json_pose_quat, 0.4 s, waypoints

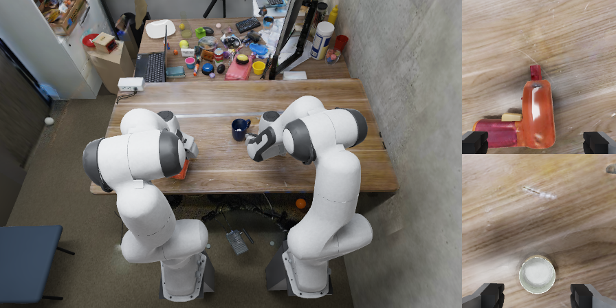R 483 -124 53, 0 -1 -100, -35 -94 1, 52. L 432 285 133, 0 0 -100, -28 -96 0, 77. Camera -192 43 1179, 51 0 -86, -2 -100 -1
{"right": {"position": [0.483, -0.124, 0.053], "rotation": [0.003, 0.984, -0.176, -0.001], "gripper": 0.052}, "left": {"position": [0.432, 0.285, 0.133], "rotation": [0.001, -0.990, 0.143, 0.001], "gripper": 0.077}}

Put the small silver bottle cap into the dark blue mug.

{"right": {"position": [0.483, -0.124, 0.017], "rotation": [0.003, 0.985, -0.175, -0.001]}, "left": {"rotation": [0.001, -0.991, 0.137, 0.002], "gripper": 0.078}}
